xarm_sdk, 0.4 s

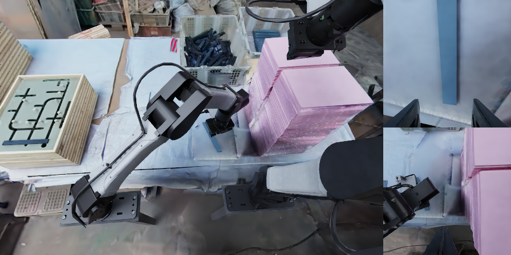R 275 -276 499, 44 0 -90, 0 -100 0, 0. L 291 -161 87, 4 2 -100, 30 -95 -1, 47. Camera -74 0 768, 50 -7 -86, -7 -100 4
right.set_servo_cartesian([274.7, -275.7, 498.7, -179.9, -26.3, -0.2])
right.set_gripper_position(0)
left.set_servo_cartesian([291.0, -160.5, 86.8, -179.4, -2.4, 17.3])
left.set_gripper_position(403)

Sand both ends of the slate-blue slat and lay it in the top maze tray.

right.set_servo_cartesian([274.6, -275.7, 498.8, -179.9, -26.3, -0.2])
left.set_servo_cartesian([284.9, -168.2, 76.1, -178.8, -2.6, 17.8])
left.set_gripper_position(404)
